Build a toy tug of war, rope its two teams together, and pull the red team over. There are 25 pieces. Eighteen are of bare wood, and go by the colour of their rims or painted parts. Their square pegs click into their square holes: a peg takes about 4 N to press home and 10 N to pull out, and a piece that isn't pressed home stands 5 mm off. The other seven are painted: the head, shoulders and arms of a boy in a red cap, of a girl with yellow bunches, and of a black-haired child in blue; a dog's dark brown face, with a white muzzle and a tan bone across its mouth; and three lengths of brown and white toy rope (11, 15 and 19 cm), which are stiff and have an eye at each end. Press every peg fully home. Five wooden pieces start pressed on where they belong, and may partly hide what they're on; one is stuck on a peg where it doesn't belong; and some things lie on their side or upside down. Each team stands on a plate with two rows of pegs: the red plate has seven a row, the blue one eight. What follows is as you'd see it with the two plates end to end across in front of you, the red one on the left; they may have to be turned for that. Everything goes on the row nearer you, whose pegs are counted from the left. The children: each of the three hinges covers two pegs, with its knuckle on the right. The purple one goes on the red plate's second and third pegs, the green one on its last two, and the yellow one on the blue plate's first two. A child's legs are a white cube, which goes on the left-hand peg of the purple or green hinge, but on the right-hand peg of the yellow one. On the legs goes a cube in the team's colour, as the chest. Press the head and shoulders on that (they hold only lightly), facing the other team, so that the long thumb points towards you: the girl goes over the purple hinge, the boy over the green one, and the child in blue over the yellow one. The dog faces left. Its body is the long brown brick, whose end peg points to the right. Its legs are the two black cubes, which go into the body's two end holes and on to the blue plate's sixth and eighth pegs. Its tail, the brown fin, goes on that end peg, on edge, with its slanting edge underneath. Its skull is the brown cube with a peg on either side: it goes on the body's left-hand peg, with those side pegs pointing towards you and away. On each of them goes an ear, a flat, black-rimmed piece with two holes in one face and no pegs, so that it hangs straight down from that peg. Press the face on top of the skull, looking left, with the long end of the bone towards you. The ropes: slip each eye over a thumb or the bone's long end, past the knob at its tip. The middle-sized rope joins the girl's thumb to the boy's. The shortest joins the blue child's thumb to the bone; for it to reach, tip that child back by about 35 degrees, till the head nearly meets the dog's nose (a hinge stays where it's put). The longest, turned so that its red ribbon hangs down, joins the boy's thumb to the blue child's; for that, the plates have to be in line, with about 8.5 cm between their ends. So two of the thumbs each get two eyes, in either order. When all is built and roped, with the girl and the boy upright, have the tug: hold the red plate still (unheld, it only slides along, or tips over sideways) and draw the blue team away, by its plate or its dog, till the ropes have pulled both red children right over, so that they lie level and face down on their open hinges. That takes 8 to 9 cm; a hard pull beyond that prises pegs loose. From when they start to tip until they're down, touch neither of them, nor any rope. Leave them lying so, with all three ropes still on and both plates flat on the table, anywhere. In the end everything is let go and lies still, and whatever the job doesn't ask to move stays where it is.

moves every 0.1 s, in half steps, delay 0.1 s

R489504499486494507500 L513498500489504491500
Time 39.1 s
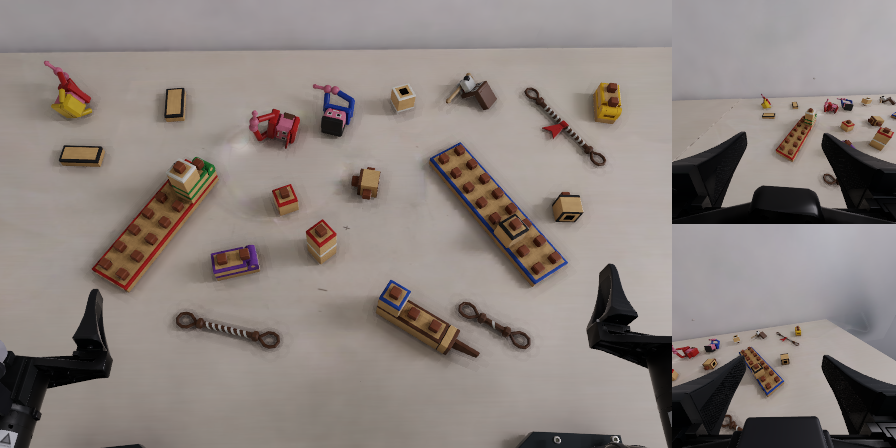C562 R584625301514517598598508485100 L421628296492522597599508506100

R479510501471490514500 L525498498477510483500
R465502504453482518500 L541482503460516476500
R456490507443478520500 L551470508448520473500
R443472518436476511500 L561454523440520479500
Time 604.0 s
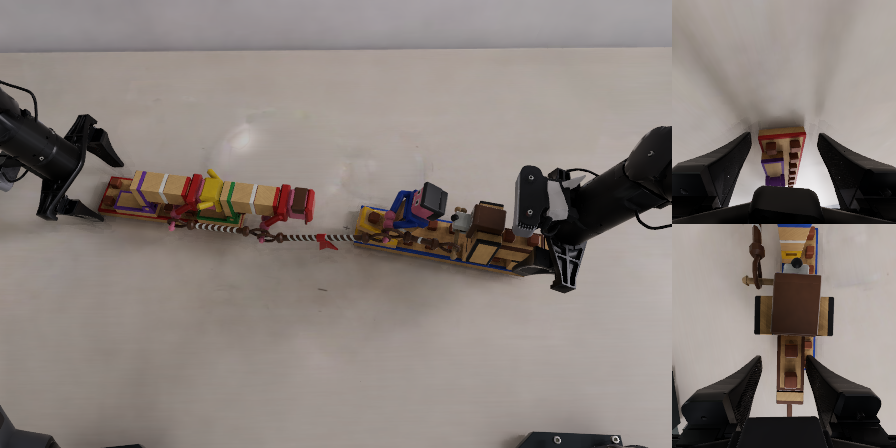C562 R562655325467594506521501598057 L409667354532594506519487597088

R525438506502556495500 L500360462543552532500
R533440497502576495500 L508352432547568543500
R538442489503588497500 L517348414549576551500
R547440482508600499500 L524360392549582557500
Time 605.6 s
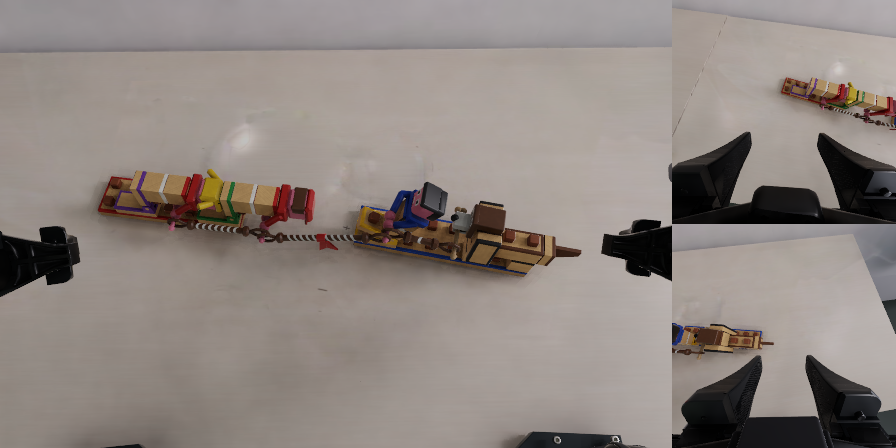C562 R586626311509584554599499486057 L415626308492583556599500514088

R495488510507500502500 L501486497
R495488510507500502500 L501486497
R495488510507500502500 L501486497
R497488510507500502500 L501486497
R495488510507500502500 L501486497
R496488508 L501486497
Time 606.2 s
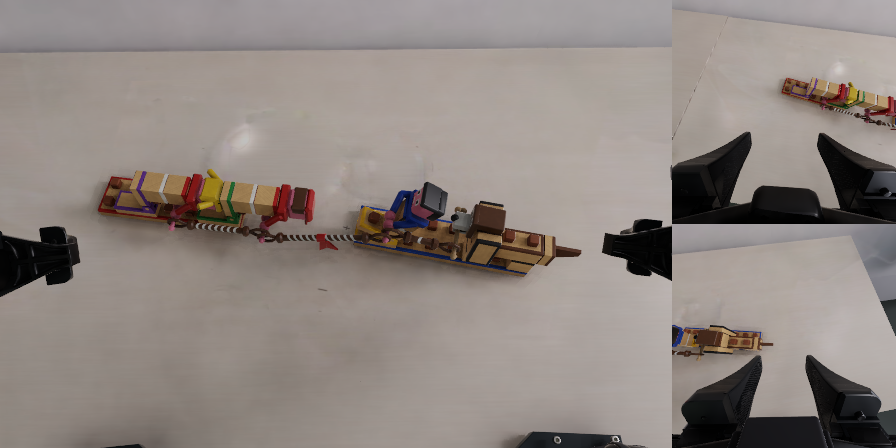C562 R587626311509583555599499486057 L415626308492582556599500515088

R496490508 L501488497
R494490508 L501492497
R494490506 L501494497
R494490506 L501496497
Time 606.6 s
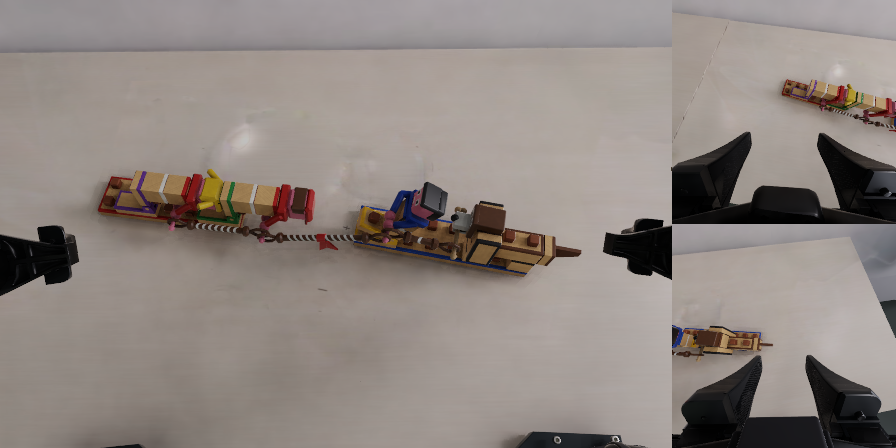C562 R587625311509583555599499486057 L415625308491582557599500515088

R494490506 L501494497
R494490506 L501494497
R494492506 L501496497
R494492506 L501494497
R494490506 L501494497
R494492506 L501494497
R494492506 L501496497
R494492506 L501496497
R494492506 L499496498
R494492508 L499496498
R494492506 L499496498
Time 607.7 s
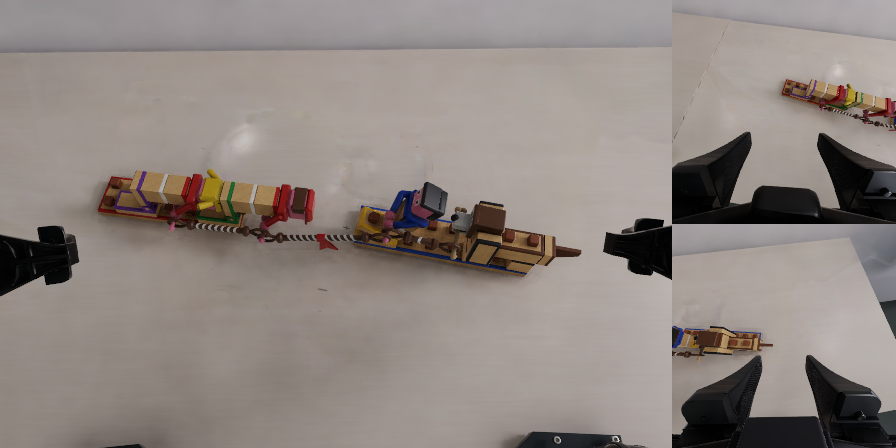C562 R587625312509583555599499486057 L415625308491582557599500515088

R496494506
R497494503
R497494503
R497494503
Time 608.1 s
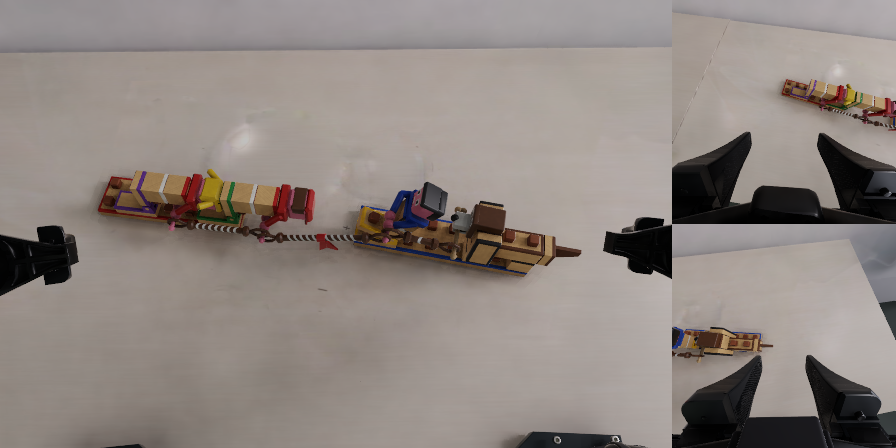C562 R587625312509583556599499486057 L415625308491582557599500515088

R495494504
R495494504
R497494503
R497494503
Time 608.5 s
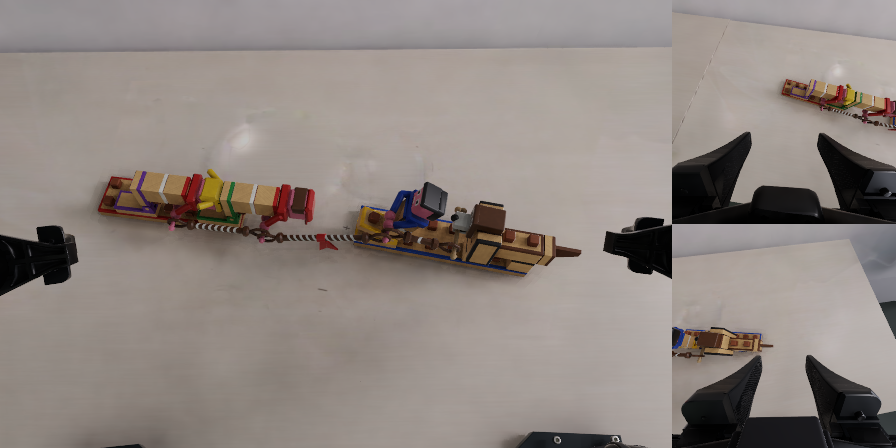C562 R587625312509583556599499485057 L415625308491582557599500515088

R497494503
R497494503
R497494503
R495494504
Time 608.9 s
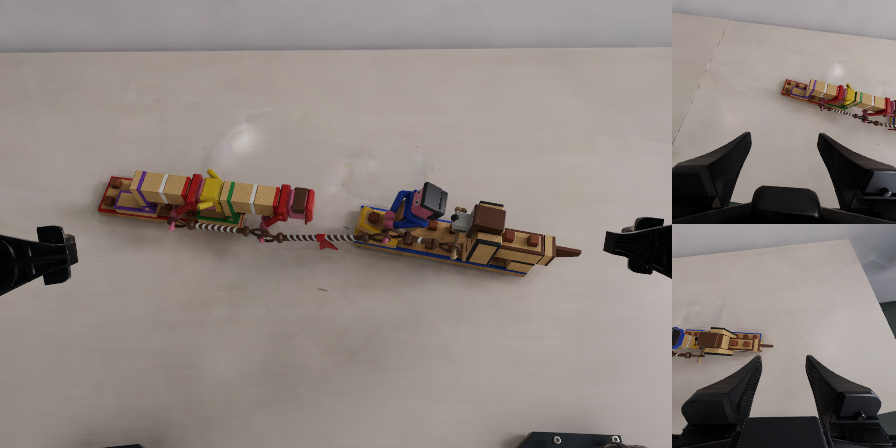C562 R587625312509582556599499485057 L415625308491582557599500515088

R495494504
R497494503
R497494503
R497494503
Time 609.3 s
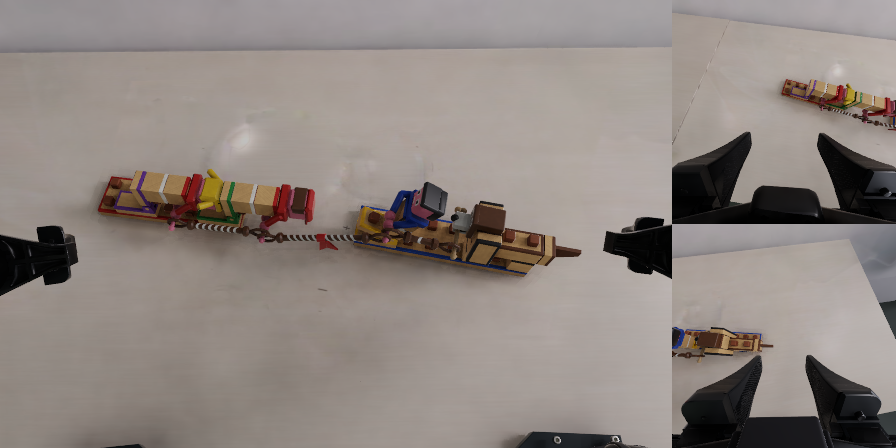C562 R587625312509582556599499485057 L415625308491582557599500514088

done
